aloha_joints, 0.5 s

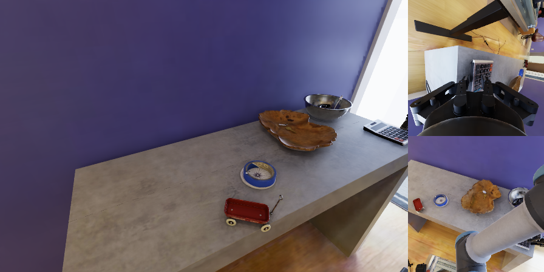R joints -246 -58 114 -104 -75 107, 333 -248 32, -2 69 -72, -2 72 69, 30. Camera 143 768 427, 74 -42 -52, -51 -86 -3
[-4.285, -1.018, 1.983, -1.814, -1.304, 1.867, 0.35]

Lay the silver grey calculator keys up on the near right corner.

[-4.285, -1.026, 1.983, -1.808, -1.305, 1.868, 0.35]
